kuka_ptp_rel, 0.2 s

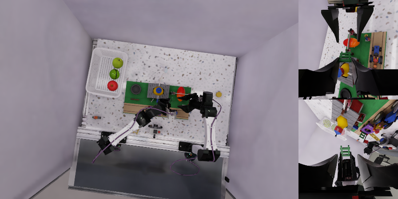R joints 4 93 81 -58 -44 79, 327 -138 220, 19 71 -68, -88 -19 -44, 56. L joints -48 92 76 -11 12 39, 317 -67 229, 43 -78 -46, -86 -19 -48, 35. Camera 274 52 1429, 4 1 -100, 13 -99 -1

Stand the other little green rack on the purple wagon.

R: PTP_REL {A1 -0.09, A2 0.01, A3 0.16, A4 -0.06, A5 -0.09, A6 0.06}
L: GRIP(24.7)
